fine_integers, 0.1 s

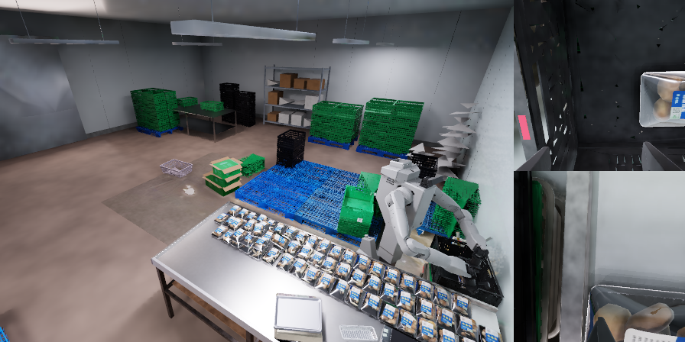R 666 -79 114, 36 26 -90, 52 -86 -4, 0. L 558 114 121, -1 -7 -100, -51 86 -5, 53. Base. Camera 960 -2043 1727, -79 42 -45, 47 88 0
66639,-7864,11401,-28138,-7695,-6339,0,55778,11358,12081,8156,-30027,978,5307,0,0,0

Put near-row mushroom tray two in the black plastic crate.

66914,-9387,11405,-28055,-7796,-6262,0,56639,9914,11281,8356,-29888,595,5430,0,0,2
